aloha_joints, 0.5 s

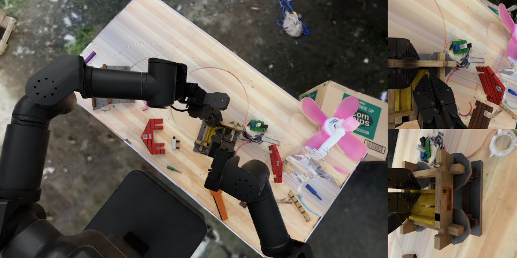R joints -65 -29 67 -92 59 -49 72, 522 -10 114, 49 16 -86, -34 94 -2, 5. L joints -98 33 -109 -84 72 40 -25, 546 35 111, 17 -46 -87, -94 -34 0, 12. Camera 342 -12 985, 14 11 -98, 62 -78 0
[-1.713, 0.583, -1.904, -1.466, 1.265, 0.698, -0.445, 0.11, -1.132, -0.507, 1.169, -1.611, 1.025, -0.852, 1.252, 0.05]

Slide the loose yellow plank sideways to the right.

[-1.712, 0.583, -1.903, -1.467, 1.266, 0.697, -0.447, 0.00, -1.142, -0.492, 1.172, -1.579, 1.035, -0.860, 1.234, 0.00]
